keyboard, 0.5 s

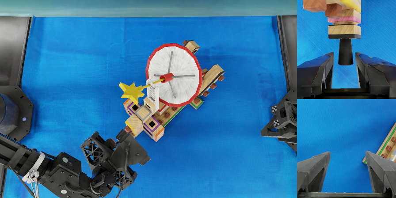R 270 587 99, -43 89 -14, -90 -40 18, 43. L -100 720 93, 15 82 55, 66 33 -68, 25. Camera 791, -2 95 30, 100 2 0

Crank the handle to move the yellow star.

L> a3 r11 s7 z2
